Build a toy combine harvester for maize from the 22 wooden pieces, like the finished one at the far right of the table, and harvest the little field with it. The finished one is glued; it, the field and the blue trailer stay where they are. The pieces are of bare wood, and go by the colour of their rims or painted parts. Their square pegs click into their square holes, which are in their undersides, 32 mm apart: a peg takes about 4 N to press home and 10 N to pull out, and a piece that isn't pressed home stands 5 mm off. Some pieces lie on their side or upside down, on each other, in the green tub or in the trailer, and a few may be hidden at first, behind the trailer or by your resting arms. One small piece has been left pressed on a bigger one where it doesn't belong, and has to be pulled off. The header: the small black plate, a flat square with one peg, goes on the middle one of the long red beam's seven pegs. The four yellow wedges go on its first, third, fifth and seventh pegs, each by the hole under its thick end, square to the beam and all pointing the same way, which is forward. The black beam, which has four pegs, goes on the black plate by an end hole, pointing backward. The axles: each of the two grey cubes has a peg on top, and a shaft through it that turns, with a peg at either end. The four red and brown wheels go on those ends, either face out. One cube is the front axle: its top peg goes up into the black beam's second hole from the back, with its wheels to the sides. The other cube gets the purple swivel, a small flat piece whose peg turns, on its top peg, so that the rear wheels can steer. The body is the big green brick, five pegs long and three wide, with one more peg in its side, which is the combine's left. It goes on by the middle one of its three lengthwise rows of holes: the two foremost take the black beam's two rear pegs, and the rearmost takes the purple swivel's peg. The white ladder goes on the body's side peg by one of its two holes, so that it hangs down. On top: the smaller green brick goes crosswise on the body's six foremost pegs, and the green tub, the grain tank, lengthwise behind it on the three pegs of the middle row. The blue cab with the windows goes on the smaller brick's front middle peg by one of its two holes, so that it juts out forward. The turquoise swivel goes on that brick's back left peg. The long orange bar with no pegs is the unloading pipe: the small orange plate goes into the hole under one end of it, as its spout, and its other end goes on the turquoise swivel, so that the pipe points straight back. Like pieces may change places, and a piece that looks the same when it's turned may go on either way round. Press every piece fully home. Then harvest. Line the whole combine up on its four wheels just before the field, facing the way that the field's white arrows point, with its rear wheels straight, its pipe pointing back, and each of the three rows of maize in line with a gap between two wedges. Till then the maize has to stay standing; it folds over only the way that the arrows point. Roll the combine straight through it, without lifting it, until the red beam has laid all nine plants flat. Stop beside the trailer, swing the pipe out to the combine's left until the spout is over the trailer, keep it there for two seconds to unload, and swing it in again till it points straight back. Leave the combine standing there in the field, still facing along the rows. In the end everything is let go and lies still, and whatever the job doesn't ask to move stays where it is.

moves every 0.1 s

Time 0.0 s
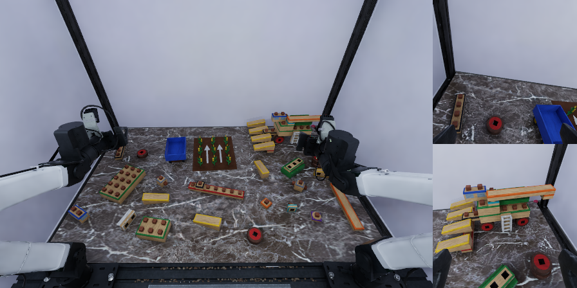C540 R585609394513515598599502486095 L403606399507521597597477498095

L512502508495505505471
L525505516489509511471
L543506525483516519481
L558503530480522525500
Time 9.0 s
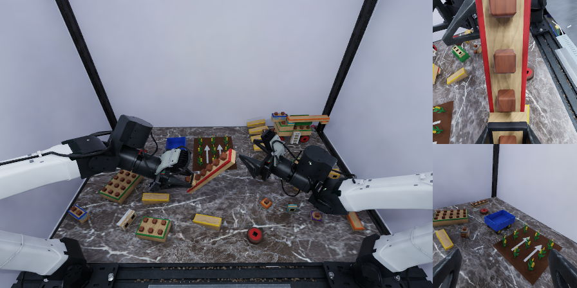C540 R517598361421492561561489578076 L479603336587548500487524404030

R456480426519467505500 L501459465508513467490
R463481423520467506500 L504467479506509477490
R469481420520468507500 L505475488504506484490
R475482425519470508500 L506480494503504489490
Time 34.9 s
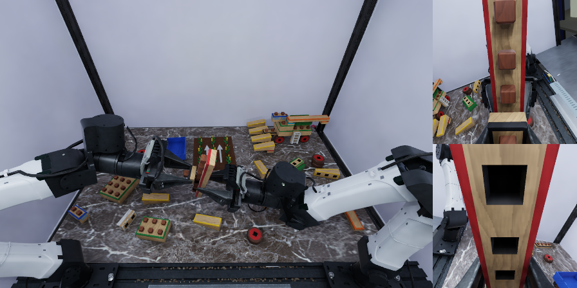C540 R485591326403479508514468594031 L483582324598519493487533407030

L498503500
L498502499
L498503499
L498502499
L499502499
L499502500
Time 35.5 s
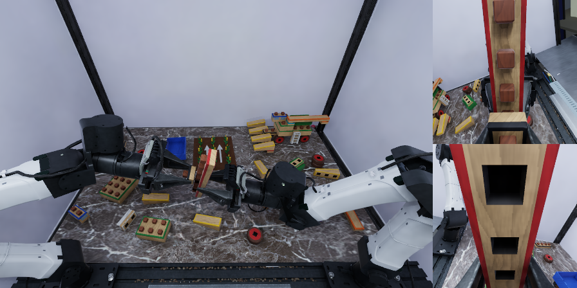C540 R485591326403479508514468594031 L483582324598519493487533406030

L500502500
L500502500
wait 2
L503502500
L505502500
L505502500
L505502500
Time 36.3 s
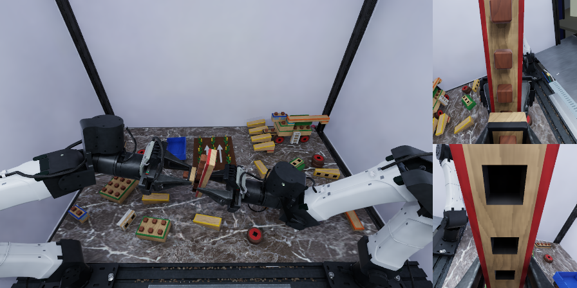C540 R485591326403479508514468594031 L483582323598520493487533406030

L504502502
L504502502
L504502502
L504502502
L503501502
L503501501
L504501501
L506502501
L508502501
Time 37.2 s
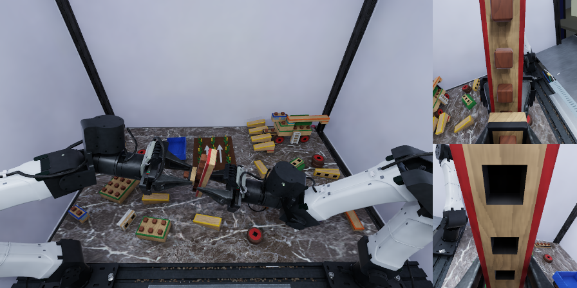C540 R485591326403479508515468594031 L483582323598520494487532406030

L508502499
L507501498
L506500496
R499502498 L506501495
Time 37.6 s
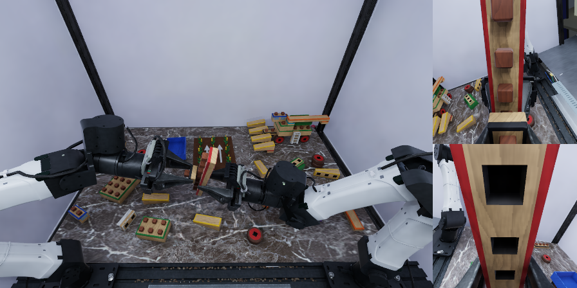C540 R485591327403478509516468593031 L484582324598519495489533406030

R499502498 L505501495
R499503498 L505501495
R499503498 L505502495500503500490
R499503498 L505502494500503500490
R499503498 L505502494500503500490
R499503498 L505502494500503500490
R499503498 L505503494500503500490
R499503498 L505503494499503500490
R499503498 L505504493499503500490
R499503498 L505505494499503501490
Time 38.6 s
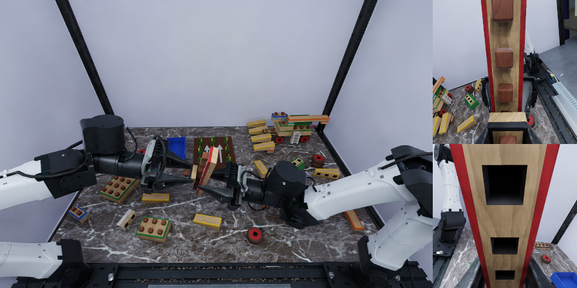C540 R485591327403477509516468593031 L484582324598519495489533406030

R499503498 L505505494500503501490
R499504498 L505506494500503501490
R499504498 L505506494500503501490
R499504498 L504506494500503501490
R499504498 L504506494499503501490
R499504498 L504506494500503501490
R499504498 L504506493499503501490
R499504498 L505506493499503501490
R499504498 L504507493499503501490
R499504498 L504507492499503501490
R499504498 L504508492499503501490
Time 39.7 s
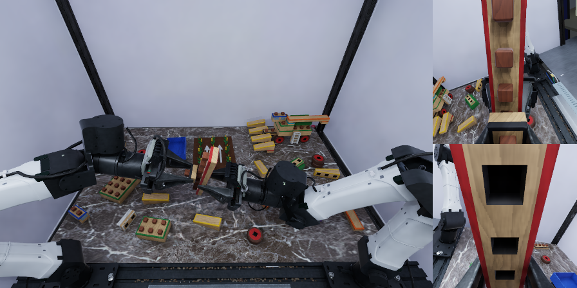C540 R485590327403477509516468593031 L484581324598519496490533406030

R499504498 L504508492499503501490
R499504498 L504509492499504501490
R499504498 L504510492499504501490
R499504498 L504511492499504501490
R499505498 L504511492499504501490
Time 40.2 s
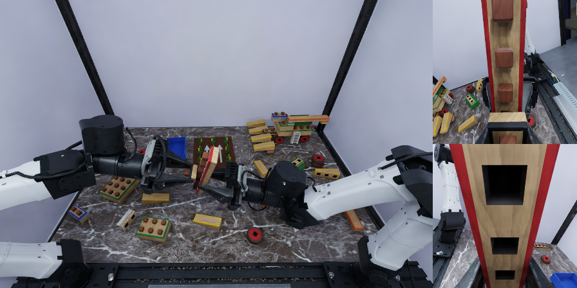C540 R485590327403477509516468593031 L484581324598519496490533406030

R499505498 L504511493499504501490
R499504498 L504512493499504501490
R499505498 L504512493499504502490
R499505498 L504512494499504502490
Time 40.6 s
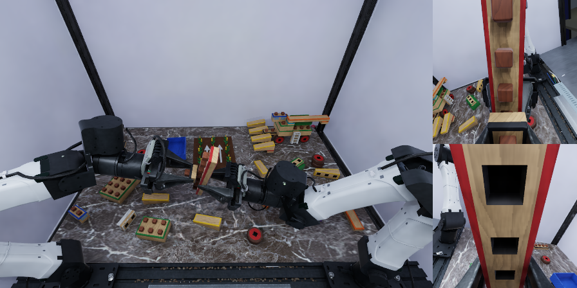C540 R485590327403477509516468593031 L484581324598518496490534406030

R499505498 L504512494499504502490
R499505498 L504512494499504502490
R499505498 L505511494499504502490
R499505498 L505511494499504502490
R499505498 L506511494499504502490
R499505498 L505509493499504501490
R499505498 L506508492499504501490
R499505498 L506507492499504501490
R499505498 L506508492499504501490
R498505498 L505507491499504501490
R498505498 L505508491499504501490
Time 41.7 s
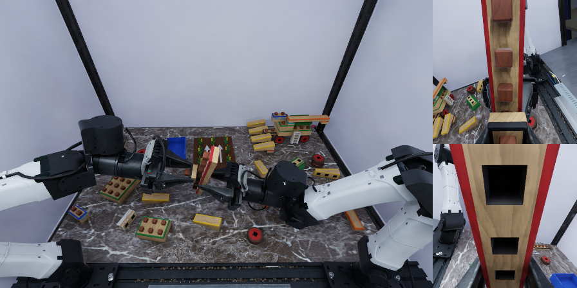C540 R486590327403476509516468593031 L484581324598518497491534407030

R498506498 L505508490499504501490
R498506498 L504509490499504502490
R498506498 L504509490499504502490
R498506498 L504510489498504502490
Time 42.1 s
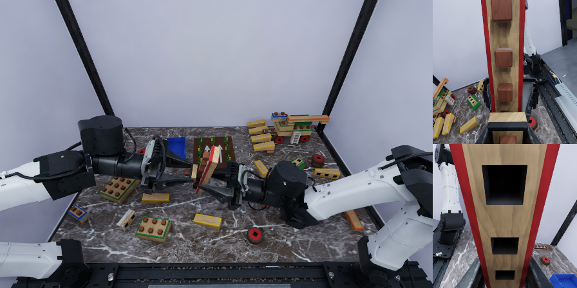C540 R486590327403476508516468593031 L484581324598518497491535407030

R498506498 L504512489498505502490
R498507498 L504513489498505502490
R498507499499500497490 L504514490498505503490
R498507499499500497490 L503515489498505503490
R498507499499500497490 L503516489498505503490
R498507499499500497490 L503517489498505503490
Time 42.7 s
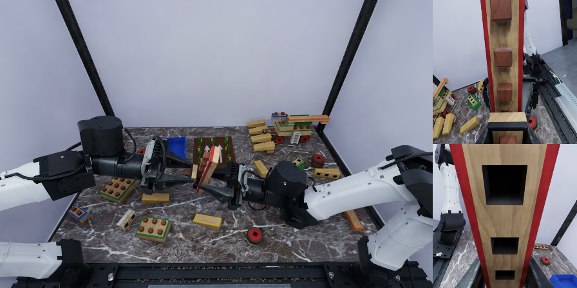C540 R486590327403476508516468593031 L484581324598518497491535407030

R498507499499500497490 L504517490498505503490
R498506499 L505516491498505502490
R498506499 L505516491498505502490
R498506499 L504516491498505503490
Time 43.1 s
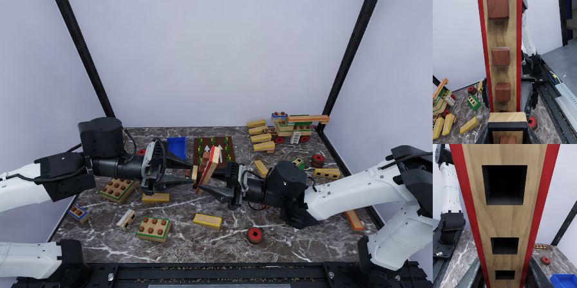C540 R486590327403476508516468593031 L484581324598517497491535407030

R498506499 L504515492497505503490
R498506499 L503515492497505503490
R498506499 L504515492497505503490
R498506499 L504514492498505503490
R498506499 L504514493498505503490
R498506499 L504514493498505502490
R498506499 L508502499498505502490
R498506499 L509502499498505502490
R498506499 L508502498498505502490
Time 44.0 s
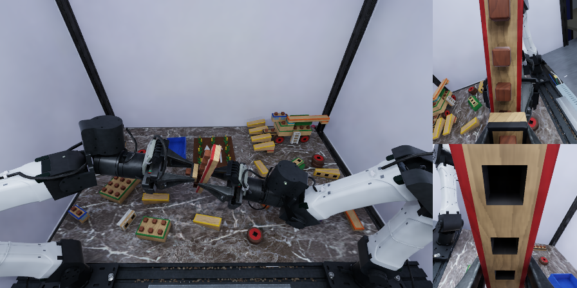C540 R486589328404475510518468593031 L485580325598517497492535407030

R497508496499499496490 L506504496498505502490
R496511495499498495490 L505507494498505502490
R496511495499498495490 L505507494498505502490
R496511494499498495490 L505508494498505502490
R496511494499498495490 L505508494498505502490
R496511495499498495490 L505508494498505502490
R496511495499498495490 L505507494498505502490
R496511494499498495490 L506508494498505502490
R496511494499498495490 L506508494498505502490
R496511495499498495490 L506508494498505502490
R496512495499498495490 L506508494498505502490
R496511494499498495490 L506508494498505502490
R496512494499498495490 L506508494498505502490
R496511495499498495490 L500500500500500500490
R496511495499498495490
R496511495499498495490 L499500500
R496511494499498495490 L501503501
R496512494499498495490 L501503501
R496511494499498495490 L501504501
R496511494499498495490 L501503501
R496511494499498495490 L501503501
R496511494499498495490 L501503501
R496511494499498495490 L501503501
R496511494499498495490 L501503501
R496511494499498495490 L501503500
R496511494499498495490 L496502501
R496511495499498495490 L492501501
R496511494499498496490 L489500501
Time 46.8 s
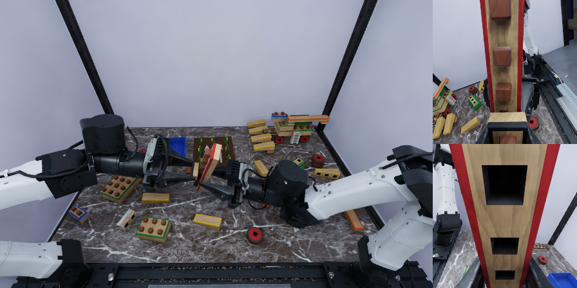C540 R486589328404475511518468593031 L485580325598518498492535407030

R496510494499497496490 L487498499
R497506496500498498490 L487496498
R499504497 L490495498
L493498497
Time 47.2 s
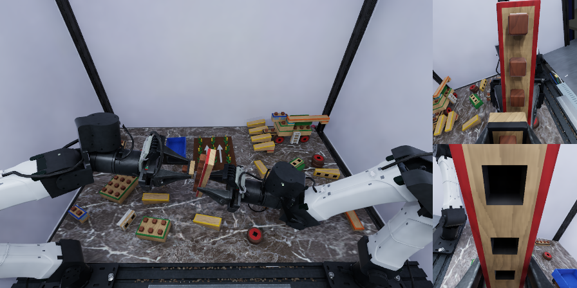C540 R485592327402480509515469594031 L483580326598518498492534406030

R501497499 L496500497500504502490
R501496500 L498501498500506504490
R501497500 L499500500499508506490
R501496501 L501498501499509507490
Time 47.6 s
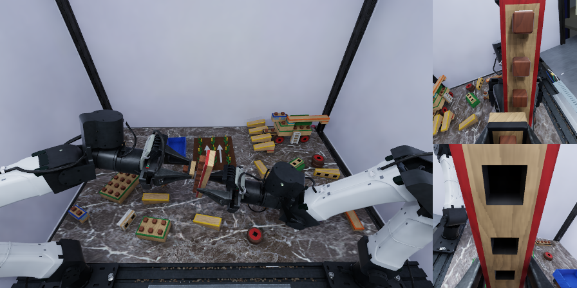C540 R485593326402480508515468594031 L483580327598521495488532406030

R502496501 L500498499500508505490
R502495501 L499500495500506503490
R502496501 L497501494501505502490
R501498501 L496499495501504501490
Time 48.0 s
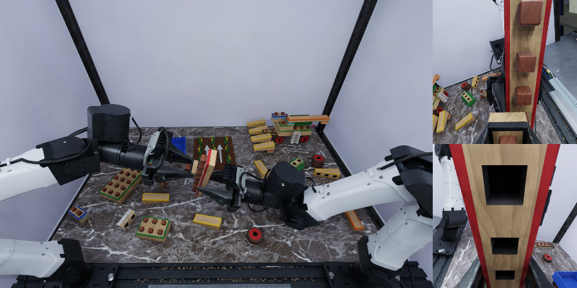C540 R485592326403479508515468594031 L484581327597524492484531406030

L497498496501503500490
L497496496501503500490
L497496497
L497496497
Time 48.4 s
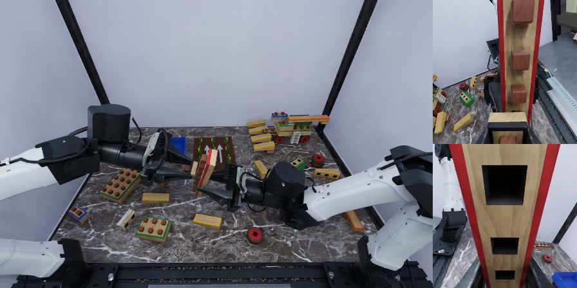C540 R485591326403478508515468593031 L483581326596525490482531407030

L498497498
L499499499
hold
hold
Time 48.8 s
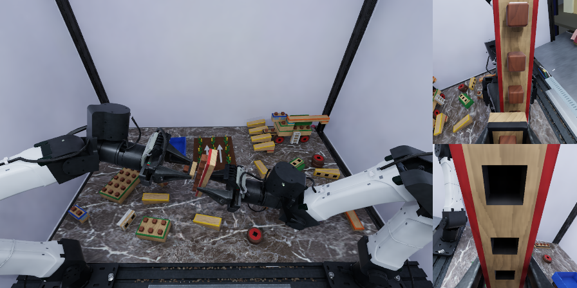C540 R485591326403478508515468593031 L483580326596525489481531407030

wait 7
L500501499500499498490
L500504498500498497490
L500506496500498496490
L500511495500497496490
L501513497499497497490
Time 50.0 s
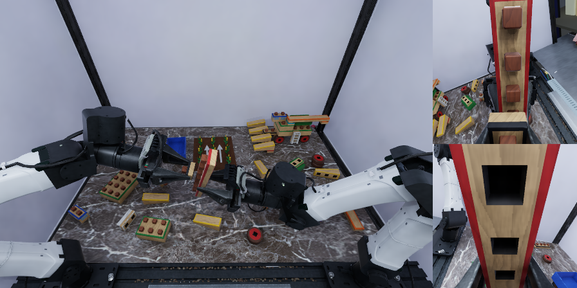C540 R485591326403478508515468593031 L482581325597522490483533407030

L502510498499498498490
L502507500
L502506500
L502508500
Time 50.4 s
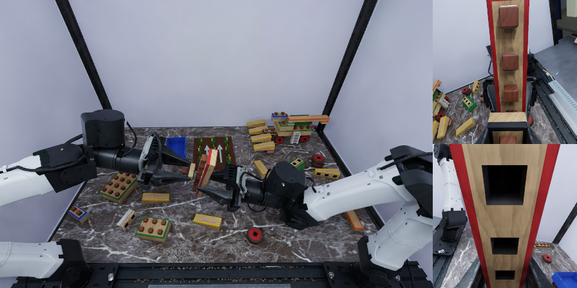C540 R485591326403478508515468593031 L483581325598520491484534407030

L502509500
L501508499
L501504499
hold
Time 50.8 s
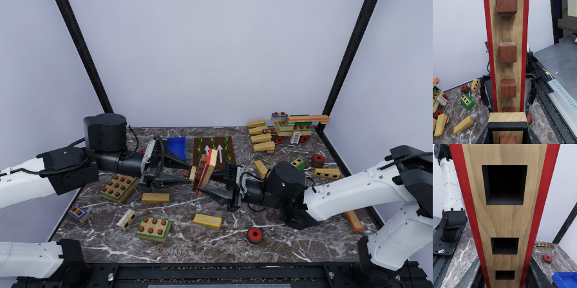C540 R485591326403478508515468593031 L483583325598520491485532407030

hold
hold
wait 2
L500501498
L501501496
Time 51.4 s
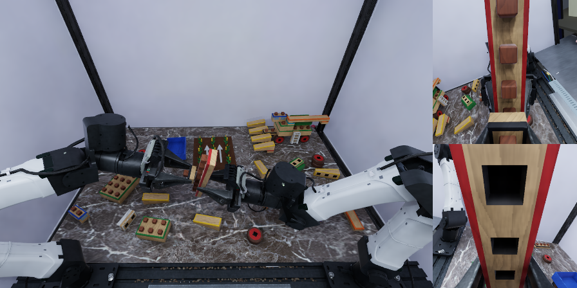C540 R485591326403478508515468593031 L483583324598520491485533407030

L501501496
hold
hold
hold
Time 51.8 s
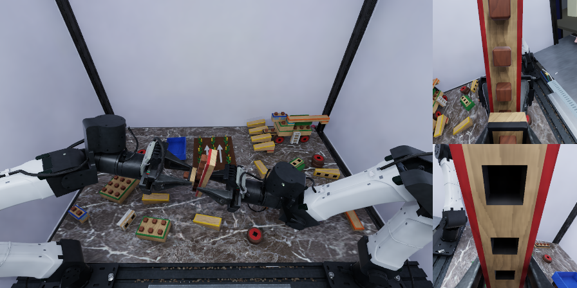C540 R485591326403478508515468593031 L483583323598520491485533407030

hold
L499500502
L499500504
L499500503
L499500503
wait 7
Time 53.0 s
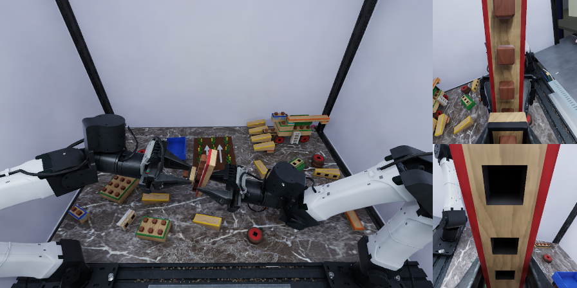C540 R485591326403478508515468593031 L483583324598520492485532407030

hold
hold
hold
hold
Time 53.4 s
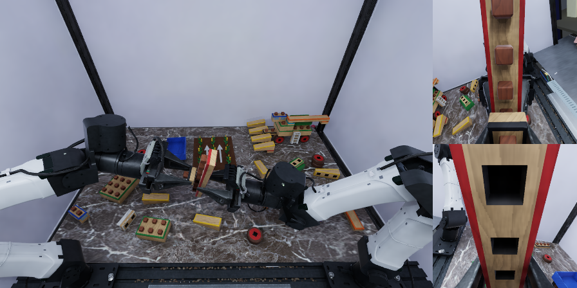C540 R485591326403478508515468593031 L483583324597520491484532407030

L501499499
L501499498
L500499498
L500499498
hold
hold
L500499500
L500498501
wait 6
L500498500
hold
hold
hold
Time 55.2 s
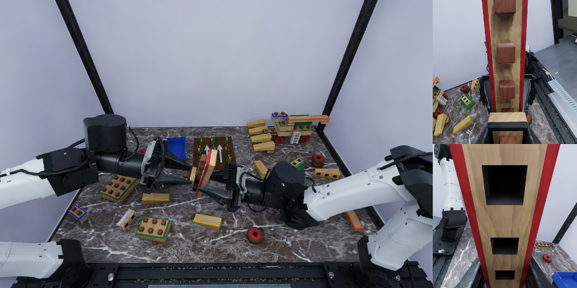C540 R485591326403478508515468593031 L483583324598520492485532406030

L500498499
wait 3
L501500499
L503500499
L503500499
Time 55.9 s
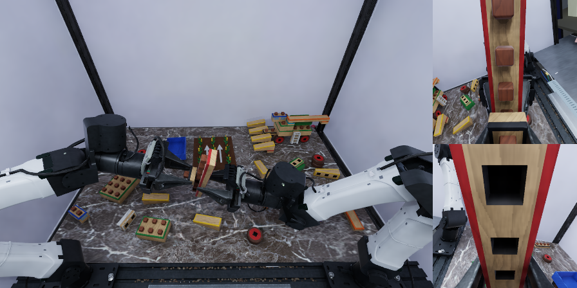C540 R485591326403478508515468593031 L483583324598520491485532407030

L503500500
L502501500
hold
hold
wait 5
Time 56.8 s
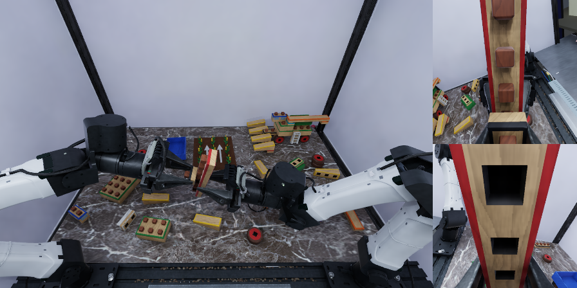C540 R485591326403478508515468593031 L484583324598520492485533407030

hold
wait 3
L501501500
L502501500
L503502500
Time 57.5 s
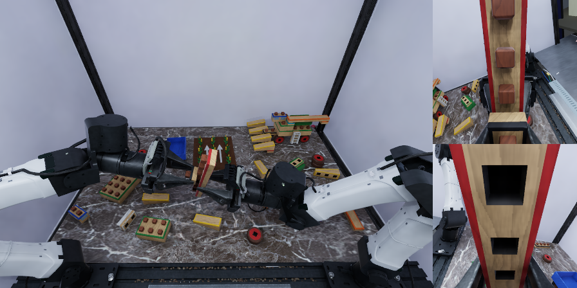C540 R485591326403478508515468593031 L484583324598520492485533407030

L504502500
R499500499 L505504498
L506506497498500501490
R498500499 L507507496
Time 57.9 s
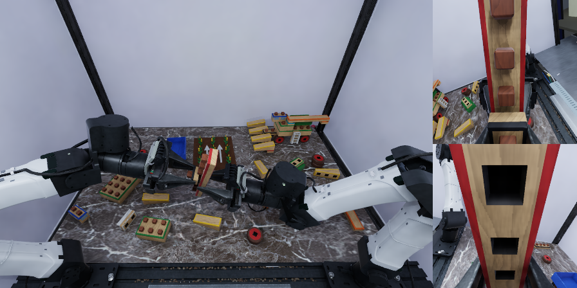C540 R485591326403478508515468593031 L485583324598519492485534407030

R498501500 L506508497
R498502500 L504509497
R498503500 L503509497
R498503500 L503509497498501502490
R498503500 L501508499
R499503501 L499506500499500501490
R499504501 L497504501
R499504501 L496504501
R499504501 L496504501
R499504501 L496504501
R499504501 L496504499
R499504501 L496504499
R500503501 L497504499
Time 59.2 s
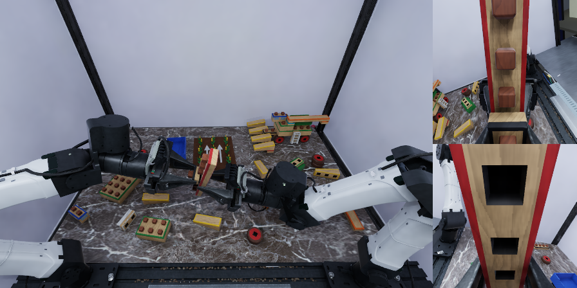C540 R485591326403477508516467593031 L486582324598519492486533407030

R499503501 L497504499
R499503501 L497504499
R499503500 L498504500
R499503500 L498504500
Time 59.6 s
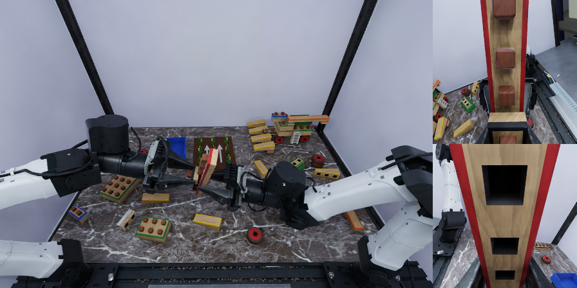C540 R485591326403478508515467593031 L485582324598519492486533407030

R500503500 L499504499
R500502501 L499503499
L499503499
hold
hold
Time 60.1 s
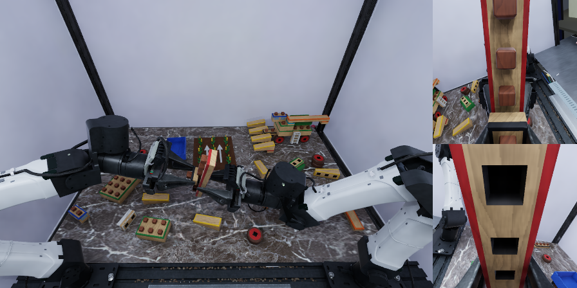C540 R485592326403478508515467593031 L485583324598520492486532406030

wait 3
R499498498 L504503498
R499498498 L507505496500502501490
R499498498 L509506496
R499497499 L508505496496502501490
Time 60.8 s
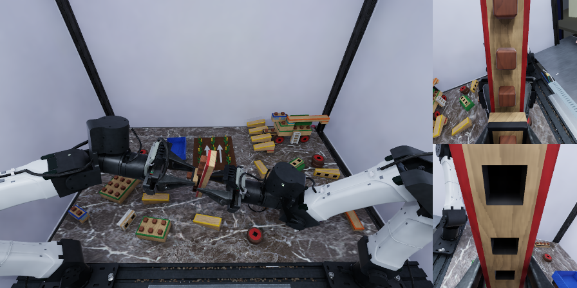C540 R485592326403479508515468593031 L485584324598520491485532406030

R499497500 L508504497491502501490
R499496501 L507504498496502500490
R499496501 L507504497502502499490
R499496500 L507504497507502498490
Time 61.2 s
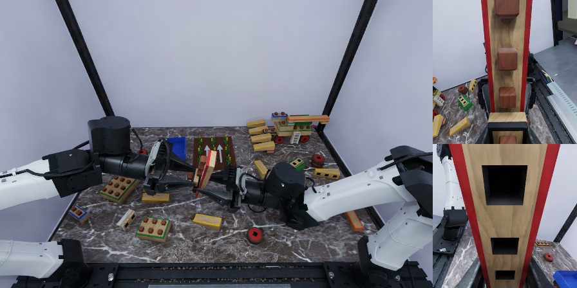C540 R485592326402479508514468594031 L485584324598520491485531406030

R500496501 L507504497512502498490
R500495501 L506503498506500500490
R500495501 L506502498499498501490
R500495501 L506501498494497502490
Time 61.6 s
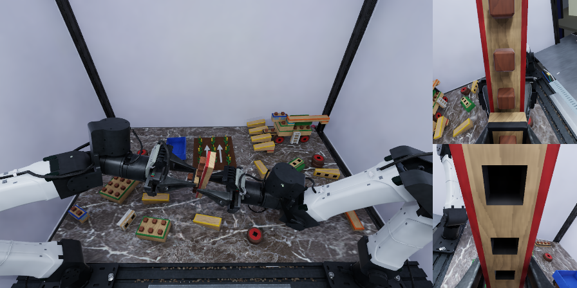C540 R485593326402480508514467593031 L485584323598520492485534407030

R500495501 L506501498490497504490
R500495501 L506501498495499504490
R500494501 L505500499501502503490
R500493501 L505500499506504502490
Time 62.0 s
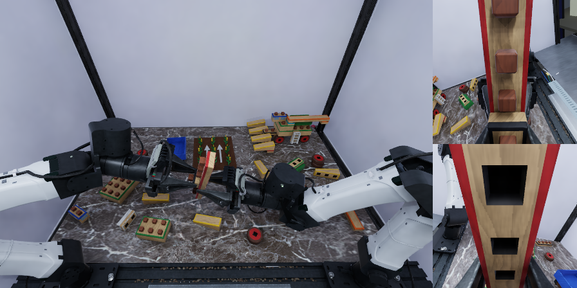C540 R485593326402480508514468594031 L486585323598521492486531406030

R500494501 L505500498510506502490
R500494501 L504501498504505501490
R500495501 L504501498498504501490
R500495500 L504501498497502500490
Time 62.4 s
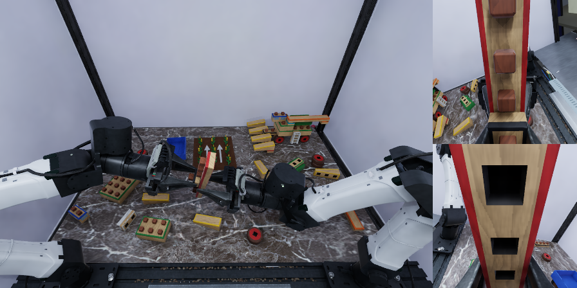C540 R485592326403479509515467593031 L486584323597521491484534407030

R500495500 L504501498
R500496500 L502500499498500499490
R501496501 L500498500
R501496501 L498496501
